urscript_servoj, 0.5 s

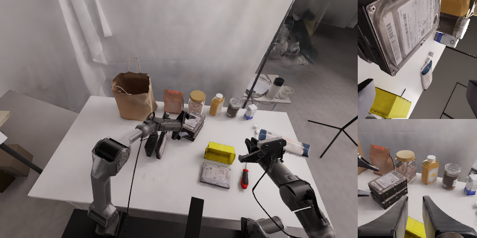R joints 33 40 -37 -2 22 2, 250 -230 325, 91 27 -31, 29 -96 0, 16. L joints -23 111 -75 -86 33 1, 438 0 156, 44 -75 -50, 45 -30 84, 96. Camera -117 25 871, 64 3 -77, 8 -100 2
servoj([0.5754, 0.6946, -0.6400, -0.0368, 0.3845, 0.0374]) # right
rq_move(215) # right
servoj([-0.4029, 1.9410, -1.3112, -1.5080, 0.5696, 0.0239]) # left
rq_move(11) # left

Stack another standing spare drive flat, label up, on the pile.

servoj([-0.7396, 1.6234, -0.9338, -1.5776, -0.2031, 0.4061]) # left
rq_move(47) # left
